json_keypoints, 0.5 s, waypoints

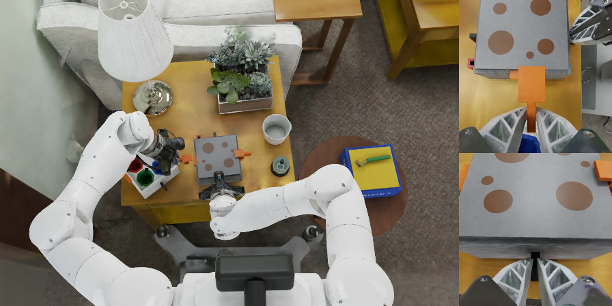R 393 57 40, 58 5 -82, 9 -100 0, 9. L 459 192 128, 3 -35 -94, -100 -9 0, 8. Camera -11 26 1423, 35 0 -94, -4 -100 -1
{"right": {"points": [323.7, 50.8, 138.4, 391.5, 71.0, 40.4, 393.9, 42.3, 40.4]}, "left": {"points": [455.3, 233.7, 240.7, 445.4, 190.9, 128.2, 472.9, 193.4, 128.2]}}

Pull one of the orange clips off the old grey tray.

{"right": {"points": [323.7, 50.8, 138.4, 391.8, 66.6, 40.4, 393.5, 46.7, 40.4]}, "left": {"points": [408.1, 235.0, 194.6, 401.3, 192.7, 82.0, 421.2, 194.5, 81.9]}}
